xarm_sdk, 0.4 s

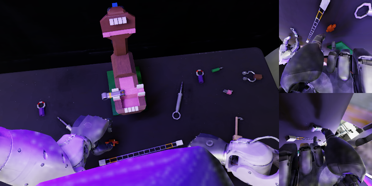R 252 -130 40, -22 49 -84, -91 -41 0, 32, tips -49 -71 195, -46 -115 200, -27 -77 97, -7 -80 92, 12 -87 82. L 370 86 62, 0 -22 -97, 100 -1 1, 34, tips -49 70 190, -46 117 195, -27 81 96, -7 82 90, 12 88 79. Camera 173 13 798, 42 -6 -91, -13 -99 0
right.set_servo_cartesian([251.5, -130.1, 40.3, 179.9, 32.6, -65.6])
right.set_gripper_position(289)
right.move_thumb(-49.2, -71.5, 195.2)
right.move_index(-46.5, -114.7, 199.8)
right.move_middle(-27.4, -77.1, 97.1)
right.move_ring(-7.2, -79.7, 92.2)
right.move_little(11.9, -86.8, 81.8)
left.set_servo_cartesian([370.5, 85.9, 61.6, 179.6, 13.0, 89.4])
left.set_gripper_position(306)
left.move_thumb(-48.9, 70.2, 189.7)
left.move_index(-46.3, 117.2, 195.3)
left.move_middle(-26.7, 80.8, 96.3)
left.move_ring(-7.1, 82.0, 89.5)
left.move_little(12.1, 88.2, 79.0)

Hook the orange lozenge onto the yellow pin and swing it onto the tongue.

right.set_servo_cartesian([251.6, -130.1, 40.3, 179.9, 32.5, -65.6])
right.set_gripper_position(304)
right.move_thumb(-49.0, -71.9, 195.1)
right.move_index(-46.3, -114.2, 199.7)
left.set_servo_cartesian([368.5, 83.9, 54.0, 179.7, 12.2, 88.6])
left.set_gripper_position(329)
left.move_thumb(-48.9, 70.4, 189.7)
left.move_index(-46.2, 116.9, 195.2)
left.move_middle(-26.6, 80.8, 96.3)
